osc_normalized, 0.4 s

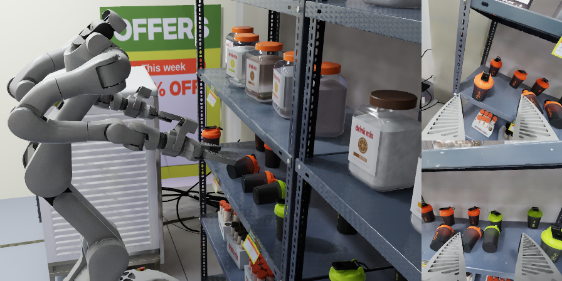R 346 -249 227, 94 2 -35, 1 -100 -3, 118. L 329 264 207, 92 1 -40, 13 -95 29, 118. Camera -292 -1707 862, 35 87 -34, 93 -37 0

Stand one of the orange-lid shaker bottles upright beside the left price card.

[0.149, 0.267, -0.128, -0.011, 0.106, 0.056, -0.97, 0.000, 0.000, 0.000, 0.000, 0.000, 0.000, -0.97]
